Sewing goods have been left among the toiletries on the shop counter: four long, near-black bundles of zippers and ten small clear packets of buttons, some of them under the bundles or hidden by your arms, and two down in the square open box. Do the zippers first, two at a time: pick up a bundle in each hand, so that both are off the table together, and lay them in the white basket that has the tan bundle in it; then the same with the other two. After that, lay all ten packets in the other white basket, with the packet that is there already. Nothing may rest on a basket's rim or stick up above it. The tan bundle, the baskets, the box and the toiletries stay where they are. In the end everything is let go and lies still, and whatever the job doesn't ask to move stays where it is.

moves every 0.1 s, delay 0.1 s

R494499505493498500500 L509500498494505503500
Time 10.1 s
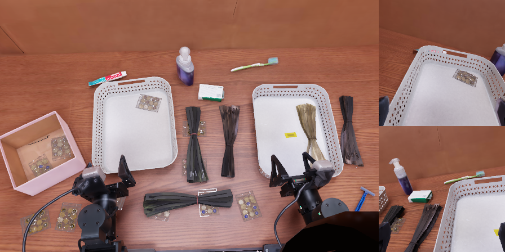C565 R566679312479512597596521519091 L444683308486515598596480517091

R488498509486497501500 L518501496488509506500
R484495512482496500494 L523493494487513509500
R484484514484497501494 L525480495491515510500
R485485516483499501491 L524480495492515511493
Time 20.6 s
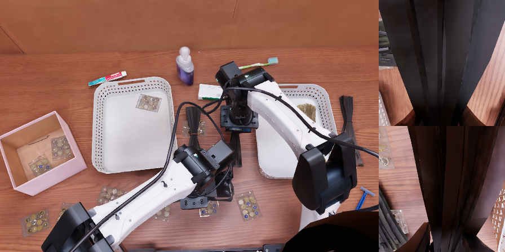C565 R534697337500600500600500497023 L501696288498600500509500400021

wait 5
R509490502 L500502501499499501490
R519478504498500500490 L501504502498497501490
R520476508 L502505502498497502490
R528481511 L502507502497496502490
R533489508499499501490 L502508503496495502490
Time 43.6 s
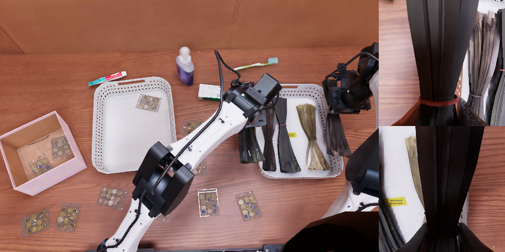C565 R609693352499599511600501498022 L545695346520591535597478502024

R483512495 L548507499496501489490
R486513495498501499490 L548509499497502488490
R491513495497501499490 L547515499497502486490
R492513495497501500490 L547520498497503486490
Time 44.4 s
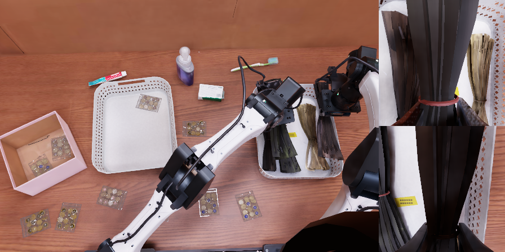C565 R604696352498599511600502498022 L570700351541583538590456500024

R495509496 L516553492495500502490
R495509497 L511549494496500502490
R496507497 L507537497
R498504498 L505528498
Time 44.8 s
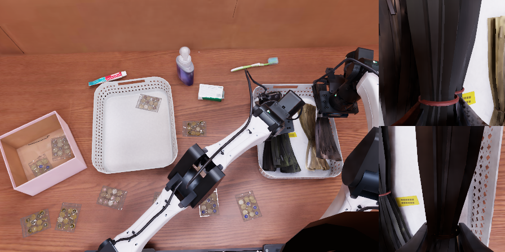C565 R603697351498600509600502498022 L574715349539585535591458501024

R500502499 L503522496
L500523494497500502490
L498525492496500503490
L498524493497500503490
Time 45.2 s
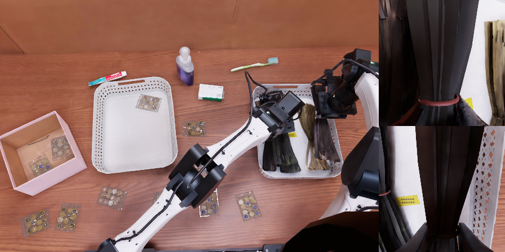C565 R603698351499600509600502498022 L575716351541584536589455501024

L498523493497500503518
L498523492497500503518
L499522491497500503515
L500519490497500502500
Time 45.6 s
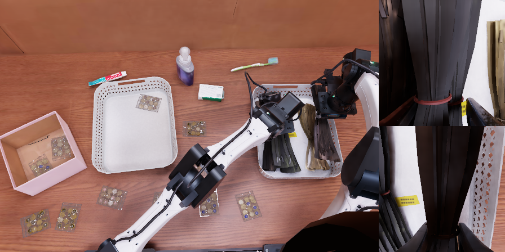C565 R603698351499600509600501498022 L575717351541584536590455501041

L495508489497500502500
L491497487497500502500
L488482490
L488470494
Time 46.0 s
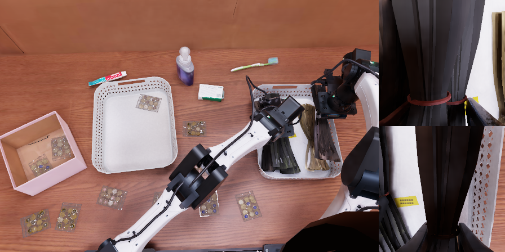C565 R603698351499600509600501498022 L575719348540585535590457501041

L491463498500500499500
L494459501502500497500
L497457503503500496500
L498457503503500496500
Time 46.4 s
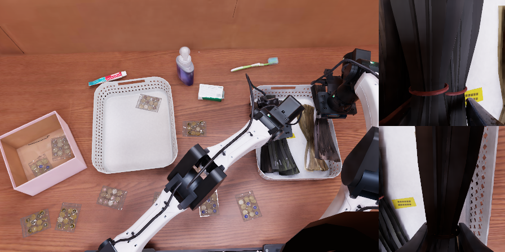C565 R603698351499600509600501498022 L572717346537587532592460503041

L498458503503500495500
L500457505504499495500
L500454505504499494500
L500454506504499494500
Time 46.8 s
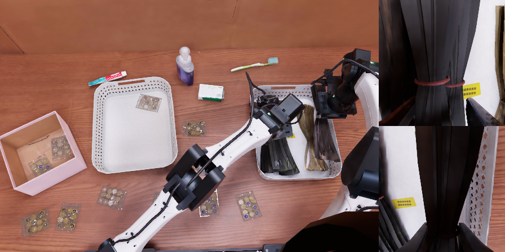C565 R603698351499600509600501498022 L571715345536588532592461503041

L501453507504499494500
L501454508504499494500
L503455509505499493500
L502461508505499494500
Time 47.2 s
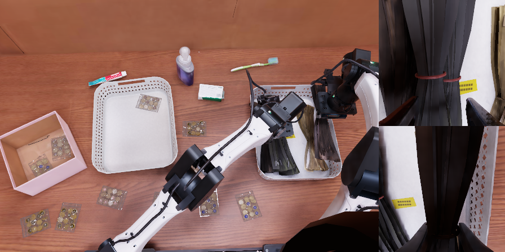C565 R603698351499600509600501498022 L571712345536588531592461503041

L501463507504499494500
L501463507504499494500
L501463507504499494500
L501466507504499495500
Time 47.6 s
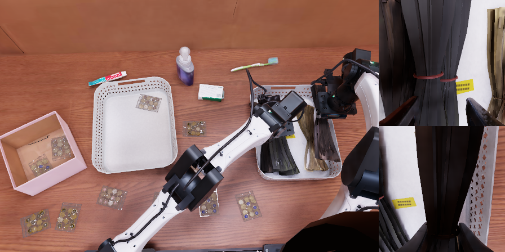C565 R603698351499600509600501498022 L571710345537587532592460503041

L500475506503499496500
L499490504
L498503502
L499508501
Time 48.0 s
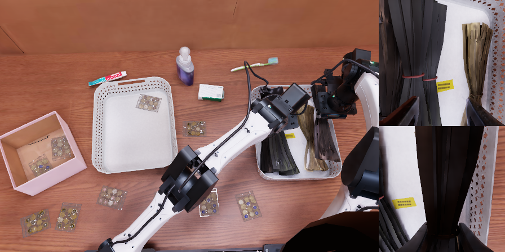C565 R603698351499600509600501498022 L572700347541584536590456502041

L499508500
L500508499
L500508499
L500508499
L500508499
L500507499
L500507499
L500507499
L491500495497496502500
L482492491495492503500
R491510499 L471488487495489503500
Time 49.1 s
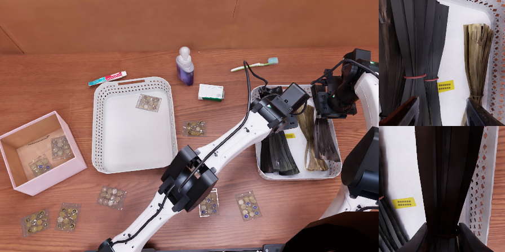C565 R603698351499600509600501498022 L571701346539585535590457505041

R482520498500499499490 L465477486498487501500
R478534492 L463468487501487499500
R481540487495501500490 L463466489502487498500
R491541487495502500490 L460476489501487499500
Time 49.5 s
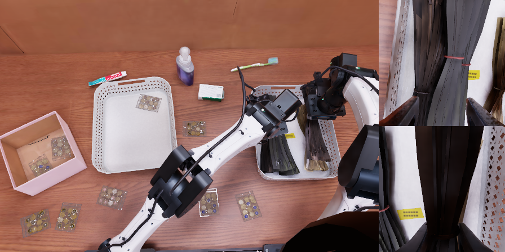C565 R598705352499599511600501501022 L560701340531589533591462517041

R497544487494503500490 L458487487500487500500
R499542487494503501490 L457492485500486501500
R499541485493503501490 L457492485501486501500
R498534485492502501490 L457490485501486500500
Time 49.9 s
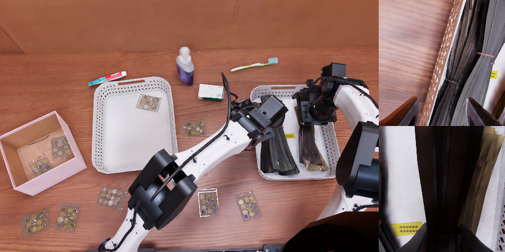C565 R596714352500599512600500501022 L548700335526590535589464529041

R498526486493502501490 L456489486502486500500
R499520488494502501490 L456490486502486500507
R499518488494502501490 L456491486502486501506
R499516489494502501522 L456493485501486501508
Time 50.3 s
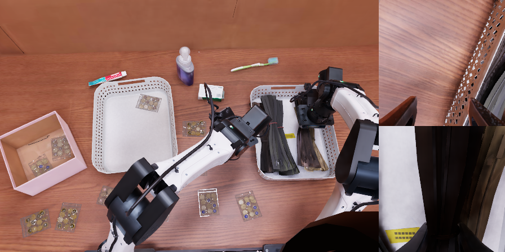C565 R596717352500599511600500501022 L535700329519591537585465540045

R499515489494502501522 L456494485502486501505
R499508492496502500517 L457494485502486501507
R500502494497502500500 L457495485502486502505
R500487495498502500500 L458496485502487502507
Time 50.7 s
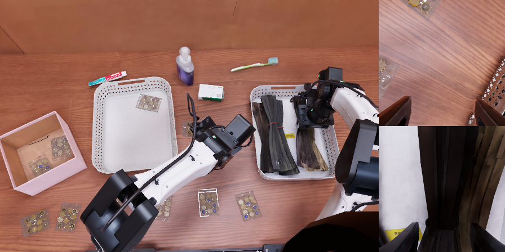C565 R596717352500599511600500501042 L522700323512591538580468551055

R500472496 L458497485501487503505
R501470502 L468497489501490503500
R499462500504502499500 L468498489501490503505
R494460490502501499500 L465499486501490503505
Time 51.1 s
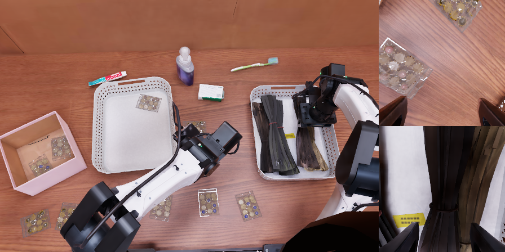C565 R596712350499600508600501501042 L511700319506592539574470560061

R493465487 L467499487501491503500
R488472483502500498500 L465498487502490503505
R484479477501499497500 L461499485502489504505
R478486466500498497500 L455501482501487505507
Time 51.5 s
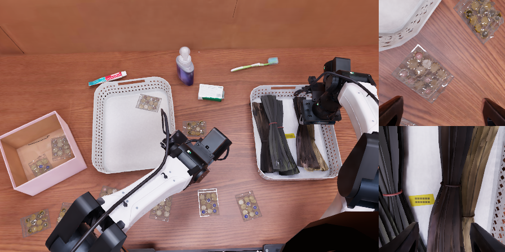C565 R593701347500599511600500503042 L502701314500592539569472566068

R476494462499498498500 L454500483501487505500
R476502460499498498500 L454501483501487505506
R477505462500498498500 L454501482501487506500
R476506460500499498511 L455502482501487506507
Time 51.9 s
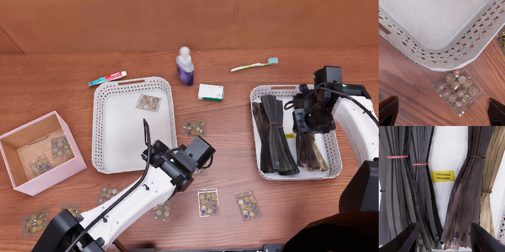C565 R584697337502599514600497509042 L489701309491592538562475575076

R477506461500499498511 L455502482501486506505
R477507461500499498514 L455502482501486507505
R478508461500500498509 L455502481501487508500
R478508461500500498512 L455502481500487508500
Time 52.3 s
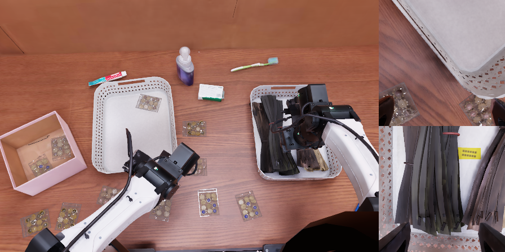C565 R574696325502598517599495515059 L476702303482592535552479583083

R478508461500500499508 L455503481499487508500
R479508462500500499512 L456503482498487509500
R480509462499501499508 L457503481497488509500
R481510462499501499511 L458504481497488509500
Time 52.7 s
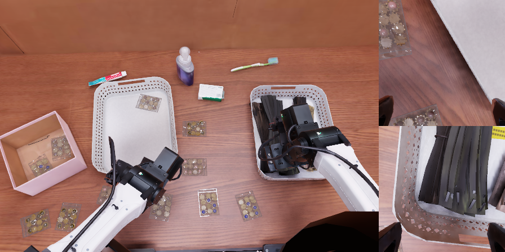C565 R565696314501598521598495521074 L463703297471591529541485590084

R482511460498501499508 L458504481496489509500
R483511459498502499500 L460507483496489509500
R483512459498502500500 L462509485495490508500
R483515462499502500500 L468515488495494507500
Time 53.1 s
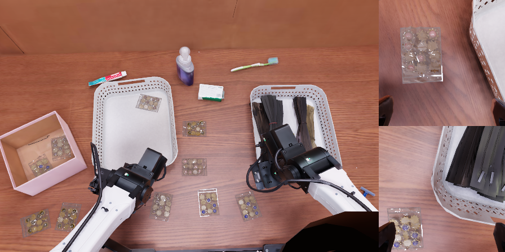C565 R556697303498597524596495527083 L451705292461590520528491596084

R483518464500502501500 L475519491496498506500
R493516475499504500500 L484515492496501505500
R496519481499506500500 L490508492496502505500
R497522485499506500500 L493504494497502504500
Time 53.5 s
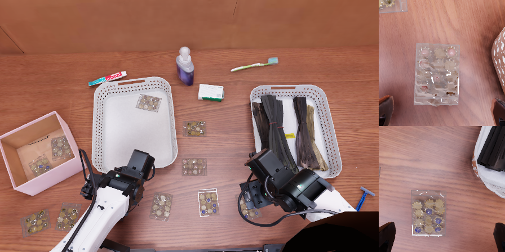C565 R548699294494597525595498531083 L445709290458590515522494597084

R497525483498504499500 L494503495498502503500
R500521486497504499500 L494503495498502503500
R503520490498504498500 L495503495498502503500
R505519492498504498500 L496502497499501503500
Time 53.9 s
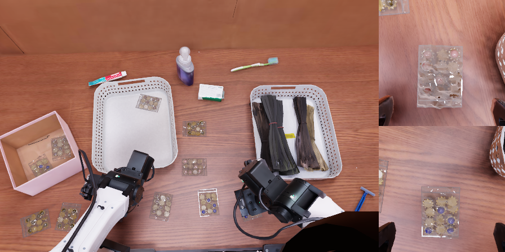C565 R545704290491596526595500531083 L444710289457589514523496597084

R506520492498504497500 L497500499
R507519493498504497500
R507518494497503497500
R508519493497503497500
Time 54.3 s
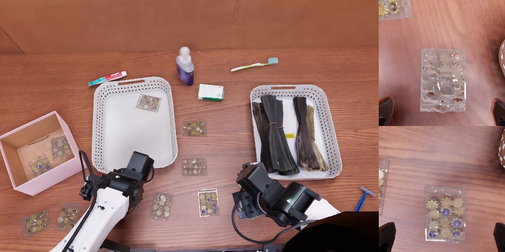C565 R544707289490596526595502530083 L443710289455588514524497597084

R508519493497503496500
R508518492497503496500
R508514493497502496500
R509512494497502496500
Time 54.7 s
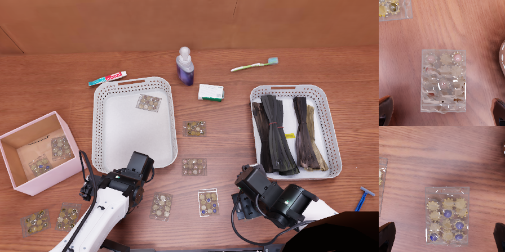C565 R544709289490596526596502530083 L443710289455588514524497597084

R509511495497502496500
R509511495497502496500
R509511495497502496500
R507509496498502497500
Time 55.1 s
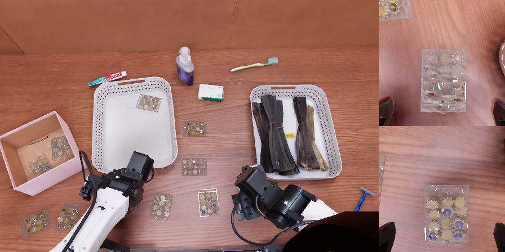C565 R544710288491596525596502529083 L443710289455588514524497597084

R505505499499502498500
R503503500
R502501501
hold
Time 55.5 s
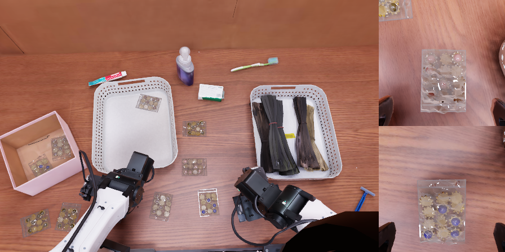C565 R546712287493597524596500528083 L443710289455588514524497597084

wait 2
R501510500500502500500 L501513500500502499500
R503520500500503500500 L500527499499503499500
R504528498499503499500 L499535496497503500500
R504529498 L499537493495502501500
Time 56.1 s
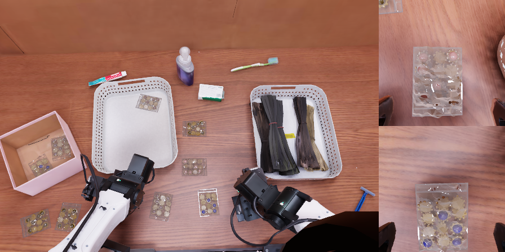C565 R545716288493597525596500527083 L444715290456588517525494597084

R503524498 L499530494496501500500
R503519498 L499523494496501500500
R502510499 L499513496
R502505499 L500512494497500499500
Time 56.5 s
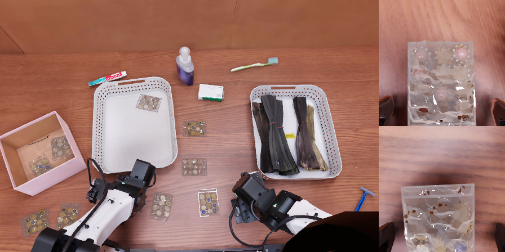C565 R546724287493597525597500526083 L443722290454587518528495596084

R502503499500501499495 L502512492496499497495
R502503499500501499495 L503512491496499497495
R503503498499501499486 L504513491495499496486
R503503498499500498488 L505513491495499495488
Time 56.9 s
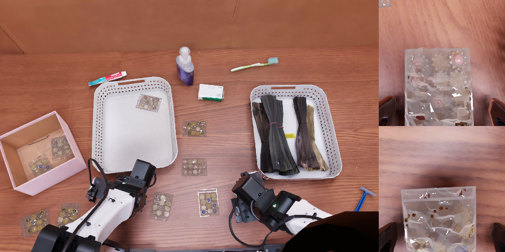C565 R546724288493596525597500525076 L442722291452586518528495596077

R503503497499500498483 L506513492496499495483
R503503497499500498488 L507513493497499494488
R504504497499500498460 L508512493497499493460
R504504497499500498460 L509513494497499492460
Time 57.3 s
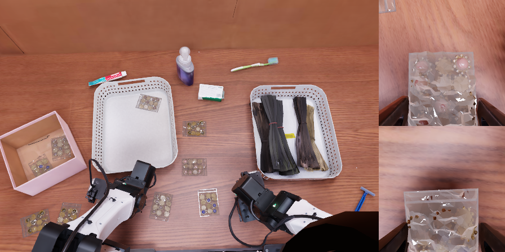C565 R546724288493596526597501524055 L441722290449584518529497596055

R502502498499500499460 L511510496497499491460
R501500500500500500460 L512509497497499491460
R498485502501500501460 L513494501499499490460
R496471504502499502490 L514480504501499490490
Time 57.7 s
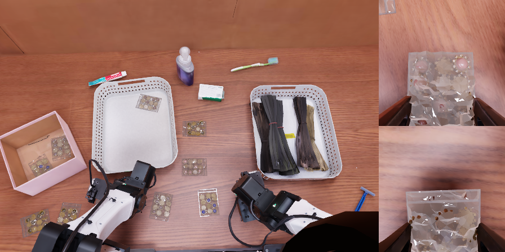C565 R546724288493596526597500524052 L440722290449584518529497596052

R495454504502499502490 L513465504501499490490
R488441509504499505490 L509454506503498494490
R486436511505499506490 L506449506503499496490
R488437510504499505490 L505448507503499497490
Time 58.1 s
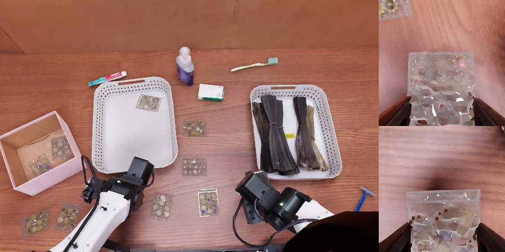C565 R549714285499598521597496524052 L442712287454588514528500596052

R488454510504499505490 L505464509503499497490
R487471510505499506490 L505480510504499497490
R490482507504499505490 L504492506502499497490
R492485506504499505490 L504494505502499497490
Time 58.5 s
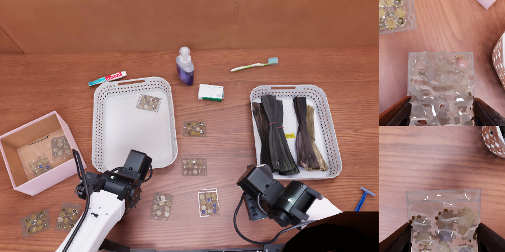C565 R548704286498598521597496524052 L443703288454588514528499596052

R492484506504499505490 L504494505502499497490
R491484506504499505490 L503493505502499498490
R492487505503499504490 L503494504
R495492503502499503490 L502497503
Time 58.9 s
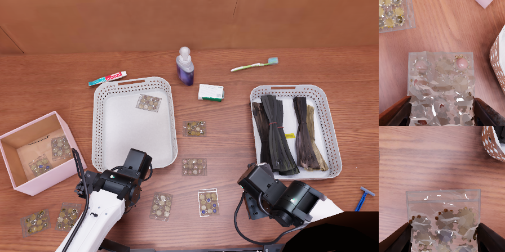C565 R547702287496597524597498524052 L443702289455588515528498596052

R498497501 L501499501
R499498500
hold
hold
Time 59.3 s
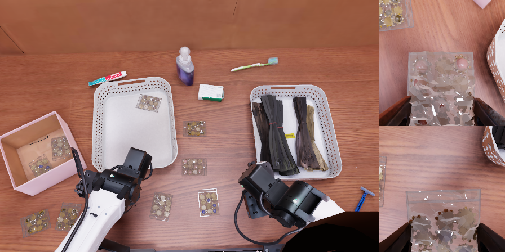C565 R546701287494597525597500524052 L444702289456588515527497596052

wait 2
R489502505498499500490 L501489509499508498490
R479504511498498500490 L503479517497516496490
R473504515498497500490 L503481529496522495490
R472504514498496500490 L502491536495527496490
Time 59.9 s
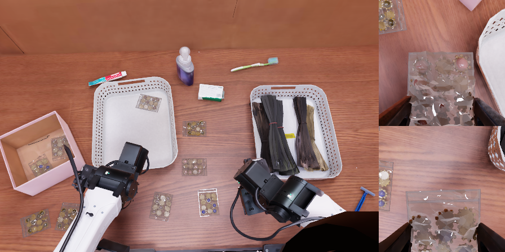C565 R543701290494597524597500525052 L444697293459590518532495595052

R472501514499495501490 L502504538494529498490
R471501514500495501490 L503511539493531498490
R472502514500495501490 L503514538494532499490
R472503514499495501490 L503515539495532499490
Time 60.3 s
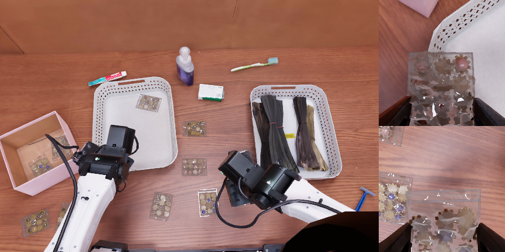C565 R534701295493597522596501529052 L443697306468591526553494585052

R472503515499495500490 L503515538495533500490
R471503514499495500490 L503515539496533500490
R471503514500495500490 L504515540497533500490
R471503514500496501490 L504515540498532500490
